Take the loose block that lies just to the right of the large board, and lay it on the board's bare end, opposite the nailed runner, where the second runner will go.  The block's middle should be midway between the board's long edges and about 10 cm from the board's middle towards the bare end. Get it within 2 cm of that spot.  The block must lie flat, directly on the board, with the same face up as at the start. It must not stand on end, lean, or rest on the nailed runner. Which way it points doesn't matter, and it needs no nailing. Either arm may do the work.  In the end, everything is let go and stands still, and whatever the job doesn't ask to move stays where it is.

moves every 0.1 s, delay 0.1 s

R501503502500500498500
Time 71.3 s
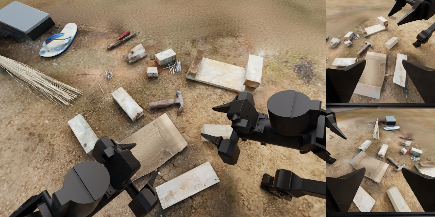C565 R533605288429561536545500589086 L490606264556562554570500428087

R503512506501498494500
R507523512501497489500
R512534517500495483500
R517542520498493479500
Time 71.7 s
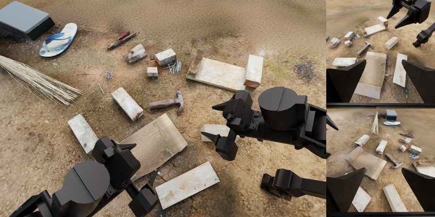C565 R535611292435568535542494590086 L490606264556563554570500428086

R522547521496491477500
R528549520493489478500
R532549517491487479500
R535547512488487481500
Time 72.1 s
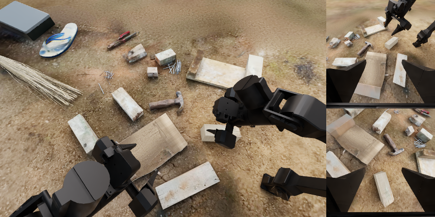C565 R545629300455587522528490596086 L490606264556563554570500428086

R537543507486487484500
R535537503484487488500
R533532500484488492500
R528525498485490495500
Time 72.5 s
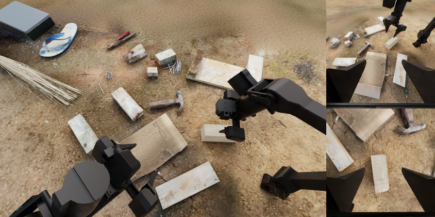C565 R560646303473596497509506599086 L490606264556563554570500428086

R523519497488492498500
R516513497490495499500
R509507498494497500500
R503502499
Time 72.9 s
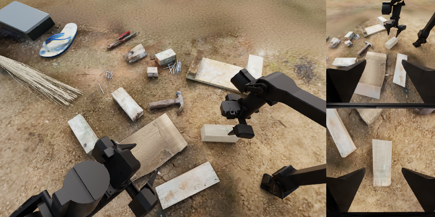C565 R569653302477595479500521598086 L490606264556563554570500428086

hold
hold
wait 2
R498505498
R497511498
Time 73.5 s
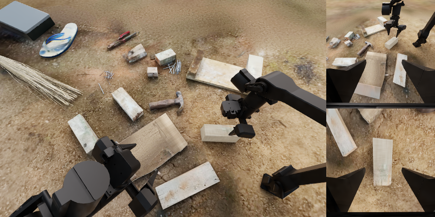C565 R569653302477595478500523597086 L490606264556563554570500428086

R497515497
R497515497
R497515497
R497515497
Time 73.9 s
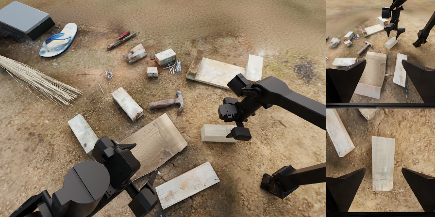C565 R568658301477595478499523597086 L490606264556563554570500428086

R497514497501500500500
R498510498
R497510498
R497512498
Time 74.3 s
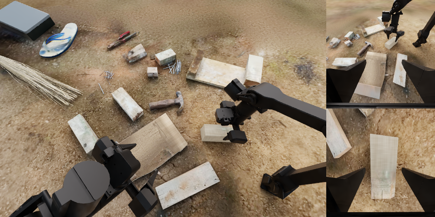C565 R567663300477595478499522598086 L490606264556563554570500428086

R498509499
R498507499
R498508499
R499506499500501500460
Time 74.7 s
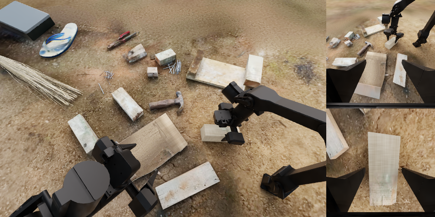C565 R566667299477595479499522598086 L490606264556563554570500428086

R500502499500501500460
R500500500500500500460
R500500501500500500460
R500500501500500500460
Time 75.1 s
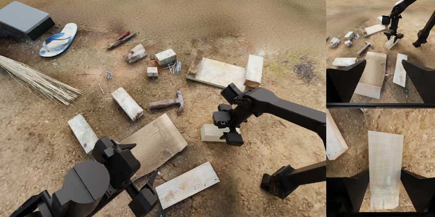C565 R565668298477595478499522597057 L490606264556563554570500428086

R500500500500500500460
R501494500
R500488500
R500484501
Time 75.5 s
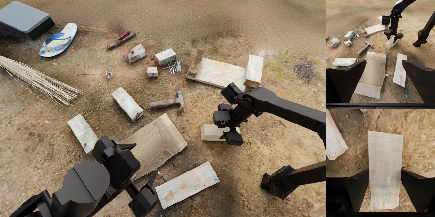C565 R565667299477595479500522598057 L490606264556563554570500428086

R500489500
R500489500
R500487500
R499484501
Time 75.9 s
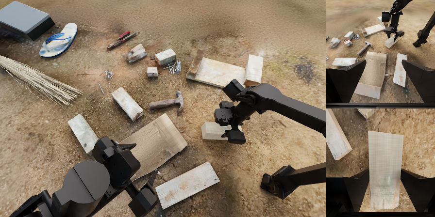C565 R565662299477595479500522598057 L490606264556563554570500428086

R500484499
R500484500
R499484500
R499490500
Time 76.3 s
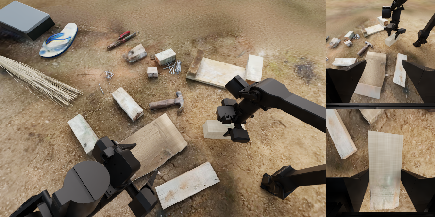C565 R566656299477595478500522597057 L490606264556563554570500428086

R500495500
hold
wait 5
R497500501
R490499504500502500490
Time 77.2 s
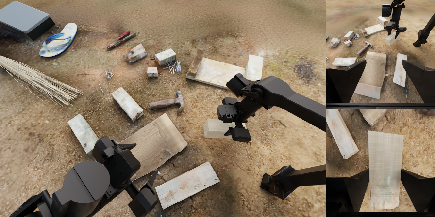C565 R565654299477595478500522598057 L490606264556563554570500428086

R480498508500505499490
R469497511500507498490
R459497512500509498490
R452497512500511498490
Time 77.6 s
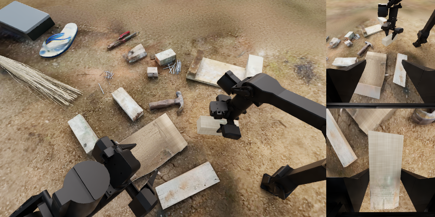C565 R556653302477595480507522597057 L490606264556563554570500428086

R446499509499512499490
R441500504499512499490
R439502499499512500490
R440503495499512500490
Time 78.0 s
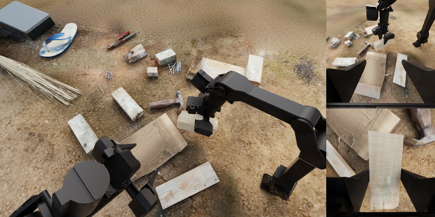C565 R534653304477596483523522595057 L490606264556563554570500428086

R444505491499511500490
R450505488499510500490
R458505487498508501490
R469504489498506501490
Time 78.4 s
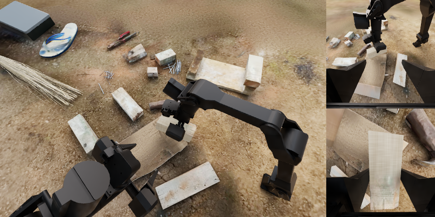C565 R512656300474596486536523590057 L490606264556563554570500428086

R482503494499504500490
R493501497
hold
hold
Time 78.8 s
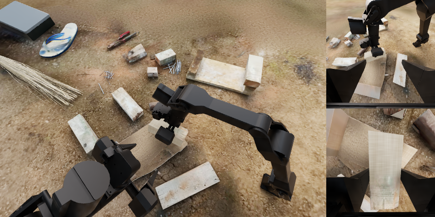C565 R506657297474595486541524588057 L490606264556563554570500428086

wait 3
R499506500
R499512499
R500515498
R500509499
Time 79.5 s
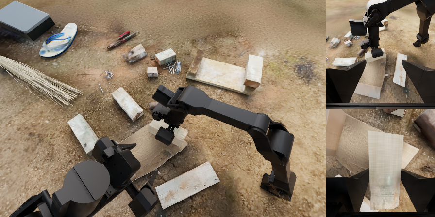C565 R506660297474595486541524588057 L490606264556563554570500428086

R500506500
R499505501
R500506500
R501505500
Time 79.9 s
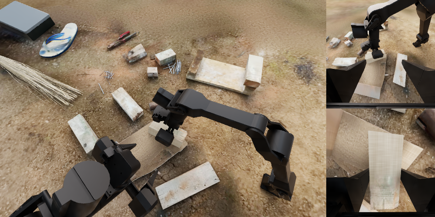C565 R505663297474595486540524588057 L490606264556563554570500428086

R500502500500500500530
R500500500500500500530
R500500500500500500528
R501500500500500500507
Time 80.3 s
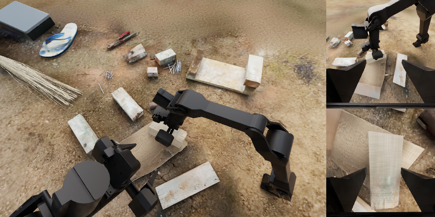C565 R505663297474595486540524588083 L490606264556563554570500428086

hold
hold
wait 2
R502495501
R503489501
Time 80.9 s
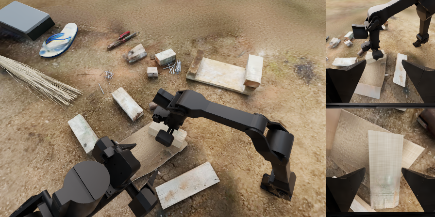C565 R506663297474595486540524588086 L490606264556563554570500428086

R504485502
R504485502
R503489501
R503489501
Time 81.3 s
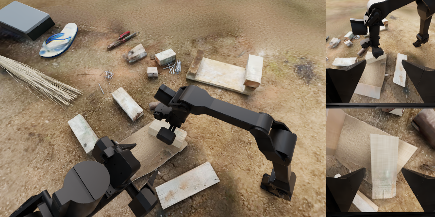C565 R507658298474595486541524588086 L490606264556563554570500428086

R503487502
R504485503
R505485502
R505485502
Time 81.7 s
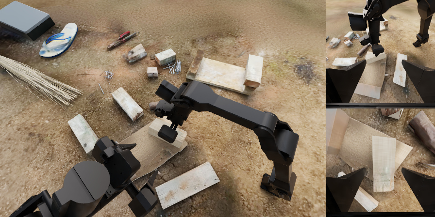C565 R508653298474595486541524588086 L490606264556563554570500428086

R504485502
R504487502
R501492501
hold
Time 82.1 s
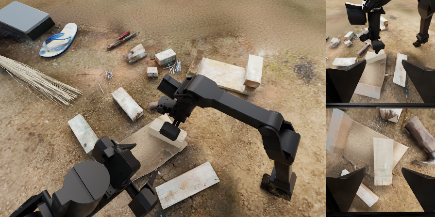C565 R510648299474595486541524588086 L490606264556563554570500428086

hold
hold
hold
hold
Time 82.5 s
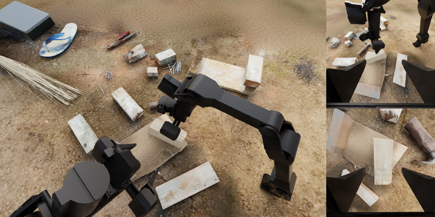C565 R510647299474595486541524588086 L490606264556563554570500428086

hold
hold
hold
hold
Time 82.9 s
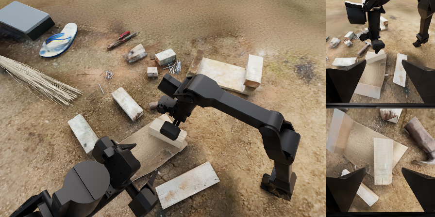C565 R510647299474595486541524588086 L490606264556563554570500428086

hold
hold
hold
hold
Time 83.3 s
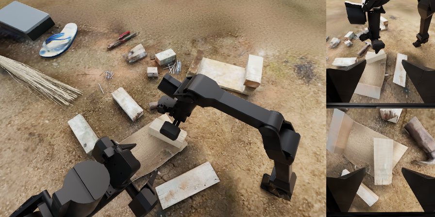C565 R510647299474595486541524588086 L490606264556563554570500428086

done
